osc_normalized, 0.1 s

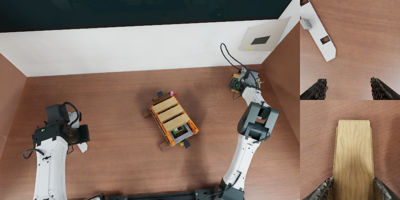R 599 -538 24, 65 -28 -71, -40 -92 0, 38. L 277 330 182, 26 5 -96, 18 -98 0, 48. Camera 57 43 865, 48 -3 -88, -7 -100 -1

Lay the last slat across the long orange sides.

[-0.001, 0.007, 0.024, 0.000, 0.000, 0.000, 1.00, 0.000, 0.000, 0.000, 0.000, 0.000, 0.000, -0.03]
